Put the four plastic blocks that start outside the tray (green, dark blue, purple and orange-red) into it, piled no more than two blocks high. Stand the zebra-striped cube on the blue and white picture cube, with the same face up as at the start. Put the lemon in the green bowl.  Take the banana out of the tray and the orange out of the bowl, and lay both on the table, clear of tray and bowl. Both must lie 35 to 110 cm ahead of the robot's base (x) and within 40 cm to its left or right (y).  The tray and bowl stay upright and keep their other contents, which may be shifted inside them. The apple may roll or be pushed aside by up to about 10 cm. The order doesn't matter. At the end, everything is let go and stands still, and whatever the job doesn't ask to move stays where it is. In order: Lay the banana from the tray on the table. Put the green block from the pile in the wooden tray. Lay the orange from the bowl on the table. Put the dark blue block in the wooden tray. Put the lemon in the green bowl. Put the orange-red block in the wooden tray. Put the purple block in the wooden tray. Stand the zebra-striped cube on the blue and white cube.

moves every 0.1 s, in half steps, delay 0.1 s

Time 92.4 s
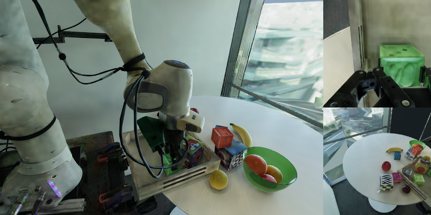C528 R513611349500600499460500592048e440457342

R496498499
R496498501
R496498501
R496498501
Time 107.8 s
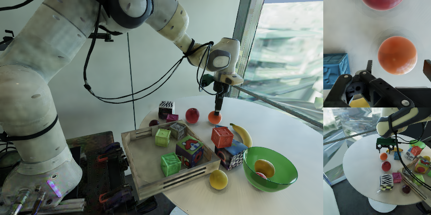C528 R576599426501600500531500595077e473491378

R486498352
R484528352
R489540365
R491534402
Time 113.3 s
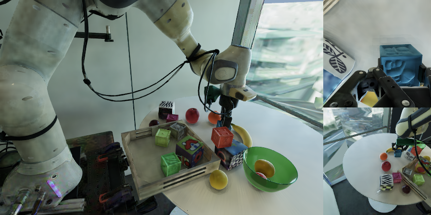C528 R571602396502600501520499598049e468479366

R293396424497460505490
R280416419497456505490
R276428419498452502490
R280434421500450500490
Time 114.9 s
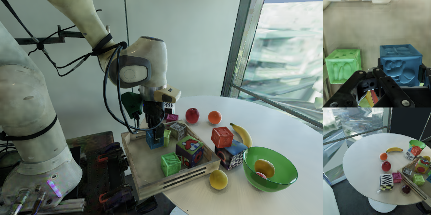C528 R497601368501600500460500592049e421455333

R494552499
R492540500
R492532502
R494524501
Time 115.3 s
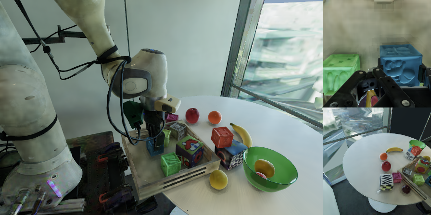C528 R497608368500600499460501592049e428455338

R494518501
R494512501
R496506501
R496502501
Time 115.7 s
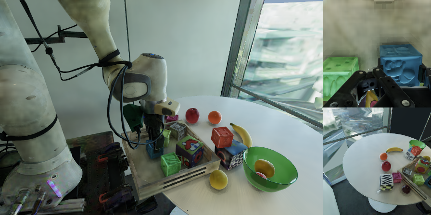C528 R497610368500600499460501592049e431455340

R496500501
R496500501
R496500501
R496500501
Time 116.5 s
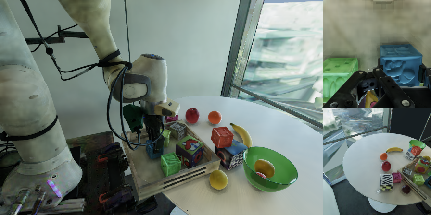C528 R497611368500600500460500592049e431455340

hold
hold
R498500500500500500517
R498498500500500500517
R498498500500500500517
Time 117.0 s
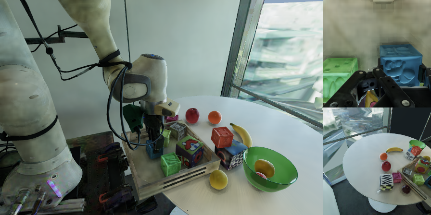C528 R497611368500600500460500592055e431455340

R498498500500500500511
R498480500
R498462500
R512426491500490500514
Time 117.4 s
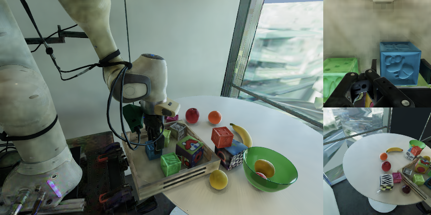C528 R497610369500600500460500592066e429455338

R526396478498480500514
R571390452498456500511
R609398427500436498500
R636430407498418500500
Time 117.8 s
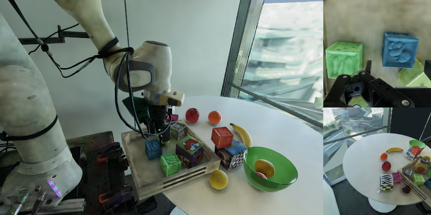C528 R504597366501600502445499583080e424455333

R646464399494406501500
R643490404491404504500
R608506434491428504500
R608516442489428504500
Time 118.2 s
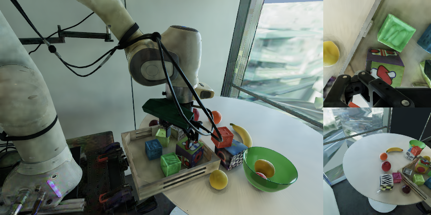C528 R523591352503600504414500552080e428455332

R580516462489446506500
R598514450491438506500
R581510458491454506500
R608510440493440506500
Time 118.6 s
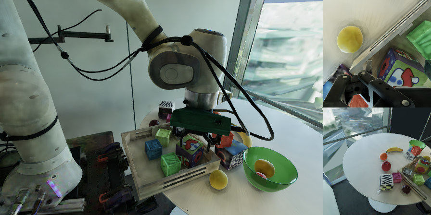C528 R534593346503600503403502525080e439457339

R609526438493442506500
R614542432493444506500
R589556448493460506500
R561566470493474508500
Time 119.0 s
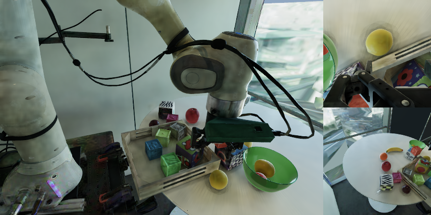C528 R548595337503600502400503499080e449461346

R535552492495484507500
R521534504497492507500
R517516504499496504500
R515506505
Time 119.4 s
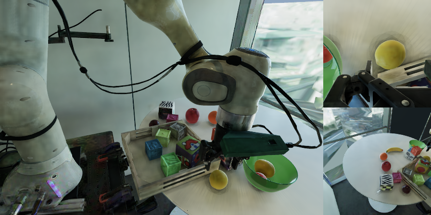C528 R551602336501600500400501493080e457465350

R513502503
R511502504
R507504503
R502506502
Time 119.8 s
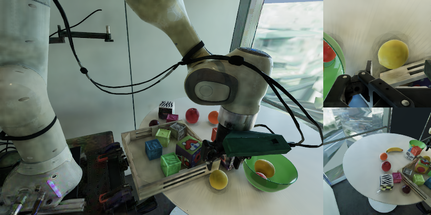C528 R552601336501600500400501493080e458466350

R500506502
hold
hold
hold
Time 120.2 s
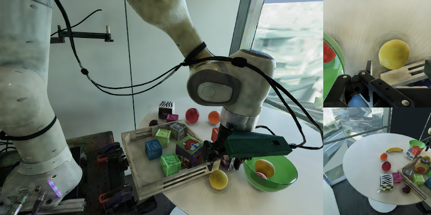C528 R552602336500600500400500493080e459466350

hold
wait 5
R498516498500508500500
R498534498500514500500
R500556498500516500500
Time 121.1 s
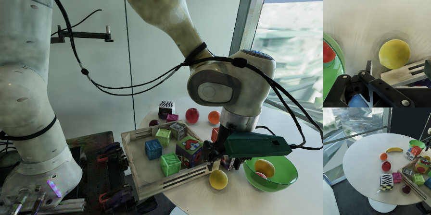C528 R552603336499600501400499494080e460467351

R499574496498514498500
R505576495495510497500
R507572494495506497500
R507558494495502497500
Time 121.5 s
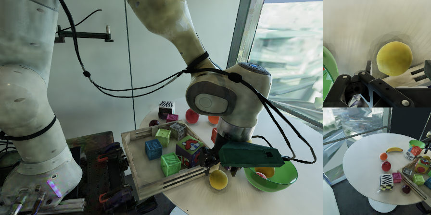C528 R551613337498600502400498500080e464470353

R511544494
R513526493497500495500
R515516493497500495500
R513508495497500495500
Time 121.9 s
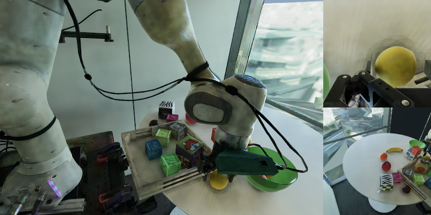C528 R550616336498600501400498501080e467473354

R513506495
R511506496
R511508496
R507508496497500497460
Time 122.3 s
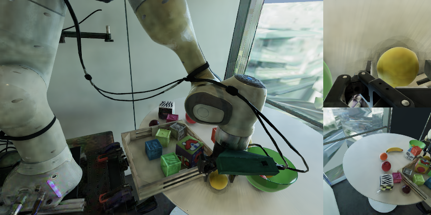C528 R552616336499600501400499501080e467473354

R503508497498500498460
R502506498500500498460
R500502500500500500460
R500500500500500500460
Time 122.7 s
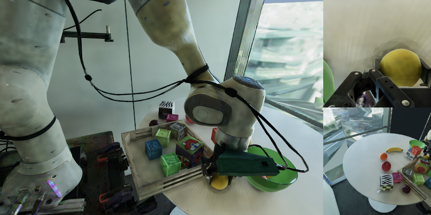C528 R552617336500600500400500501056e468473354

R498502500500500500460
R498502500500500500460
R498502500500500500460
hold
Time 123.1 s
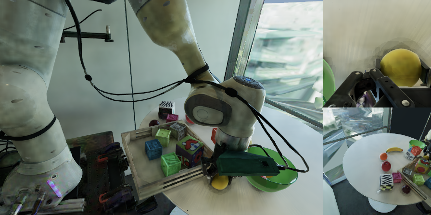C528 R552617336500600500400500501056e467473353

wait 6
R498482500
R498462500
R506414499500496500490
R514364499
R547330498500490502490
R571312499503490503490
R613346494503486503490
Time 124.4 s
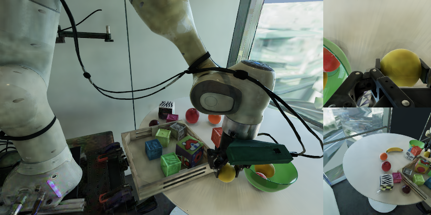C528 R559601336502600500400502494056e464470351

R644388485499484504490
R657456478495482505490
R663512477493480508490
R635562483493484508490
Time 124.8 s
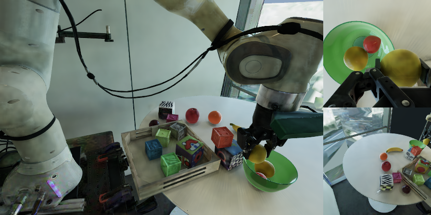C528 R579587335504600502401504487056e468474350

R608588489496486509490
R572586493495490507490
R548568496497494507490
R533542499
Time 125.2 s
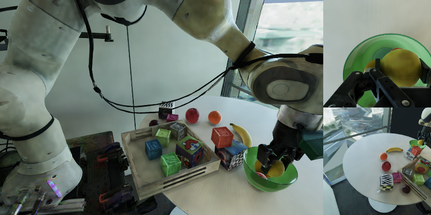C528 R591604333500600500402500482056e482487351

R523522501
R518508500
R515502501
R512500499
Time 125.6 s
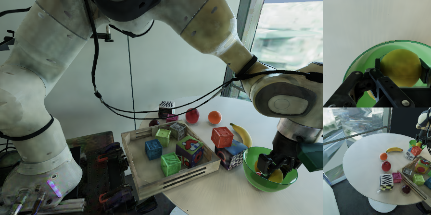C528 R592608333500600500402500481056e485492351

R508502500
R508498500
R507498503
R507496503
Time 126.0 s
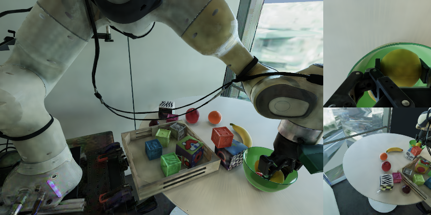C528 R593609333500600500402500481056e486493350

R505496503
R505496503
R505496503
R505496503
R503496503
R502494502
R500492500
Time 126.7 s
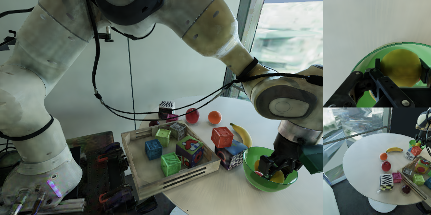C528 R593609333500600500402500481056e486493350

R498492500
R498494498
R498494498
R497496497
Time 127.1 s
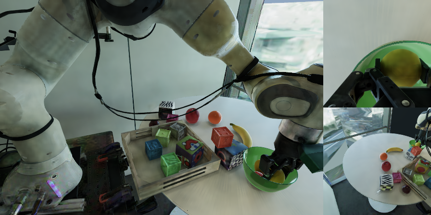C528 R594608334500600500402500481056e486493350

R497496497
R497498495
R497498495
R497498497500500500514
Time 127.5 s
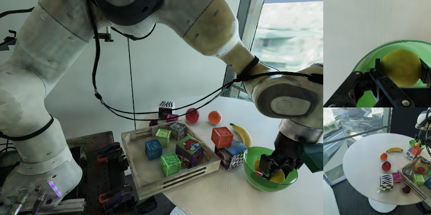C528 R594608334500600500402500481056e486493350

R498498498500500500514
R498498500500500500514
R498498500500500500507
R498482500
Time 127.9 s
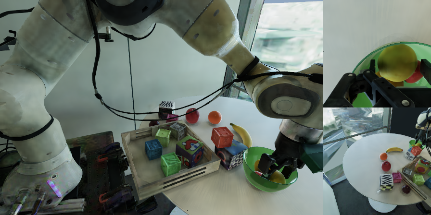C528 R594608333500600500402500481070e486493350

R498466500
R491428508500500500509
R485396514500500500509
R457376538500500500506
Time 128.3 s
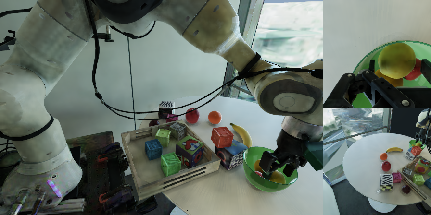C528 R594603333500600501402500481078e484490350

R431370558
R396396586
R369426604496506501500
R351456614497506503500
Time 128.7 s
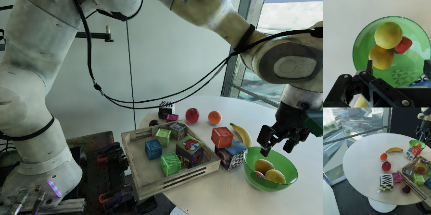C528 R584584346499600501402499480078e472478352

R346476613498506500500
R363486595497506497500
R382490577499506494500
R409492552499506494500
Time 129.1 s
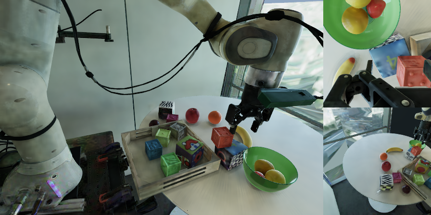C528 R568582360497600500402497480078e461469354

R430492538499504494500
R457494519499504494500
R475496509498504492500
R488496503498504492500
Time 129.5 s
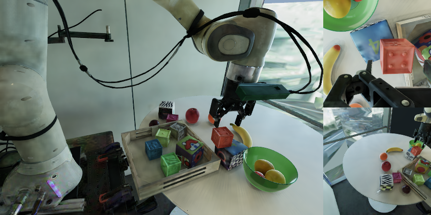C528 R560581365497600501402497481078e455465353

R494498501496504493500
R496498501496504493500
R497498503496504493500
R495498505499502494500
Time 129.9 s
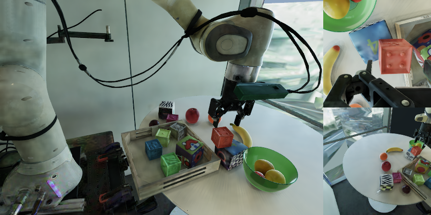C528 R560581364498600500402498482078e454464352

R495498505
R497498503
hold
hold
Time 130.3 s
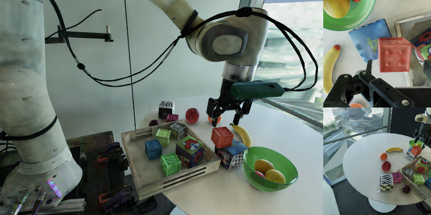C528 R559581365500600500402500482078e453463352

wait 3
R504518499
R504534499500496500500
R504550499
R504562499
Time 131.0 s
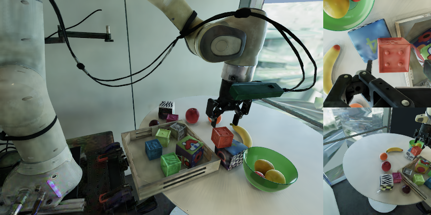C528 R559583365501600500402501482078e453464352

R506564499
R508560498
R510548500
R511538502
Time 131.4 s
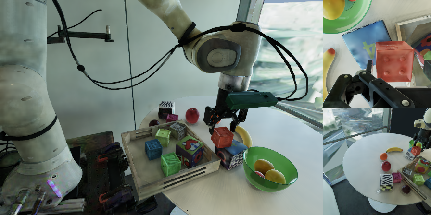C528 R558590365501600498402500482078e455465353

R511526502504494501500
R511518502504494501500
R511512502504496501500
R511510502
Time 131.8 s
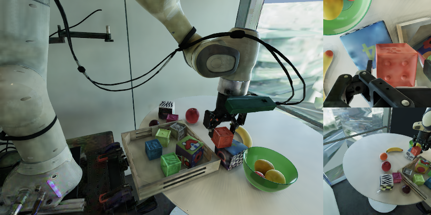C528 R558592365500600498402500482078e457466354

R511510502504496501460
R511512502504496501460
R511510502502496502460
R511508502500498502460
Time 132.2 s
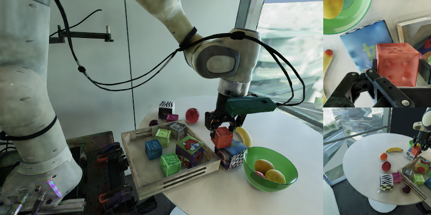C528 R559593365500600500402500481054e457466354

R509504502500498502460
R507502503500500500460
R502502502500500502460
R498502500500500502460
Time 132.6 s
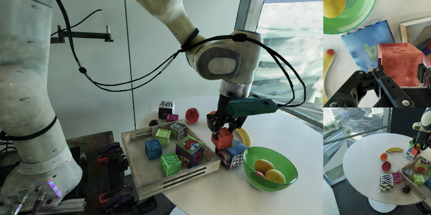C528 R560594365500600500402500480049e458467355

R498500498
R496500499
R496500499
R496500499
R496500499
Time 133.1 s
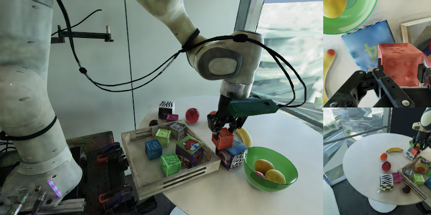C528 R560594365500600500402500480049e458467355

hold
hold
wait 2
R496480501
R496460501
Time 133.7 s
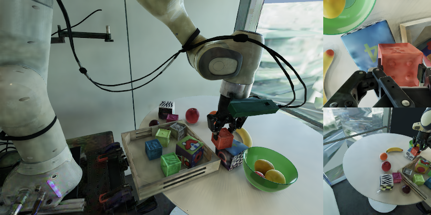C528 R560593365499600500402499480049e458467354

R465440510500498500490
R434424516500496498490
R382430530498492498490
R335442540499492496490
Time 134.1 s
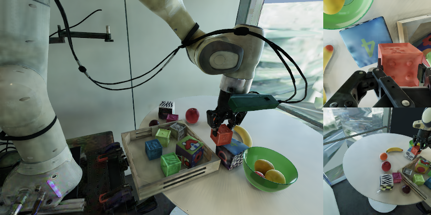C528 R554587368498600500403498476049e451463351

R299460547499490496490
R283470549501488496490
R283476549503486493490
R289478546504486491490
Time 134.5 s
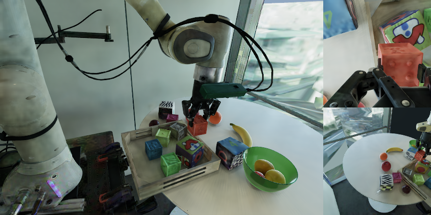C528 R530585375495600498405494470049e437457344

R293480545506486489490
R295480546506488489490
R315494542505490487490
R334506536505492487490
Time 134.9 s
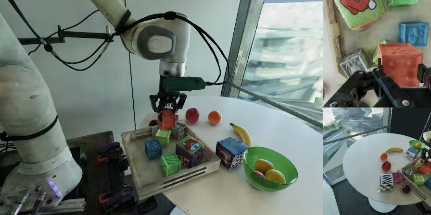C528 R502583382494600498408494462049e420455333

R386544521506496489490
R428578509506500489490
R465598501504502491490
R485606499502504491490
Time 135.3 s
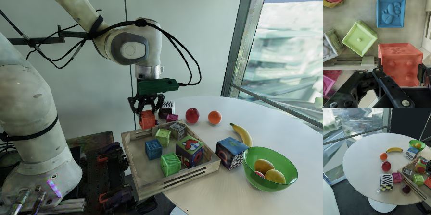C528 R487591385497600499409497459049e414455330

R497596503501504494490
R501584506501504496490
R502566508
R502554510503504495490
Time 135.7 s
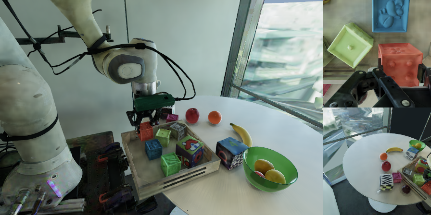C528 R487604384498600498409497459049e422455337

R502540510503504495490
R502530510503504495490
R502522510503502495490
R502516510505502495490
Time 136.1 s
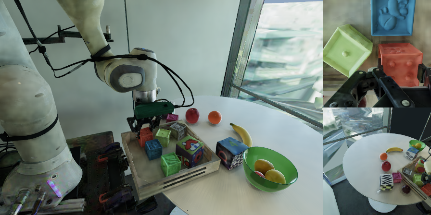C528 R486610384498600498409497459049e428455342

R504508509505502495490
R504504509505502495490
R504502509505502495490
R504502509505502495490
